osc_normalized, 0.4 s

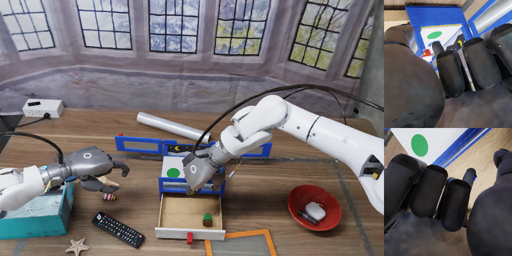R 526 -33 140, 38 -23 -89, -5 -97 23, 30, tips -49 -141 236, -45 -180 235, -17 -140 136, 2 -141 135, 18 -144 125. L 537 220 151, 23 -34 -91, 81 -44 37, 32, tips -61 144 228, -59 184 227, -28 144 137, -6 148 132, 11 151 128. Camera -40 31 918, 72 -2 -69, 0 -100 3

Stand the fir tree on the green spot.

[-0.125, -0.022, -0.165, 0.018, 0.146, 0.112, 0.31, 0.000, 0.000, 0.000, 0.000, 0.000, 0.000, 0.000, 0.000, 0.000, 0.000, 0.000, 0.000, 0.000, 0.000, 0.000, 0.000, 0.000, 0.000, 0.000, 0.000, 0.000, 0.31, 0.000, 0.000, 0.000, 0.000, 0.000, 0.000, 0.000, 0.000, 0.000, 0.000, 0.000, 0.000, 0.000, 0.000, 0.000]
